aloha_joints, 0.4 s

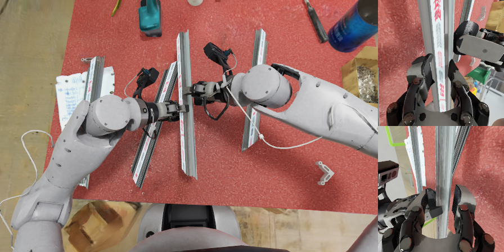R joints 27 -50 -27 -99 75 21 23, 474 -15 141, 25 69 -68, 0 -70 -71, 44. L joints 45 -62 -55 -109 2 51 -64, 430 11 127, 26 -68 -68, 1 -71 71, 24. Camera 234 -2 753, 22 -1 -97, -4 -100 0
[0.777, -1.078, -0.967, -1.909, 0.039, 0.891, -1.109, 0.20, 0.467, -0.869, -0.473, -1.720, 1.310, 0.371, 0.393, 0.37]

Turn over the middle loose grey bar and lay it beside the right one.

[0.677, -1.069, -0.857, -1.883, 0.063, 0.819, -1.213, 0.10, 0.585, -0.815, -0.501, -1.684, 1.268, 0.461, 0.569, 0.43]
